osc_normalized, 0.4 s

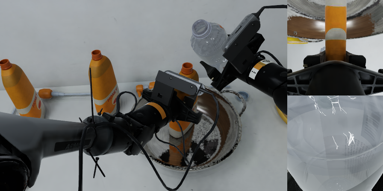R 518 -127 201, 89 40 -22, 45 -67 59, 73. L 451 -48 128, 74 -57 -35, 61 79 0, 37. Camera 40 32 548, 70 4 -71, -1 -100 -7

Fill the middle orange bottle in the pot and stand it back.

[0.004, 0.002, -0.075, -0.133, -0.067, 0.061, 0.35, 0.000, 0.000, 0.000, 0.000, 0.000, 0.000, 1.00]
